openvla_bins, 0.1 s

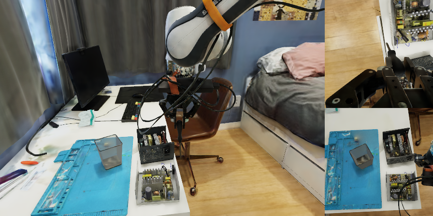R 58 56 620, 3 92 39, -100 0 7, 20. Camera 535, -2 -92 -40

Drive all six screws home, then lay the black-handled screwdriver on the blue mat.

128 128 129 128 122 125 1
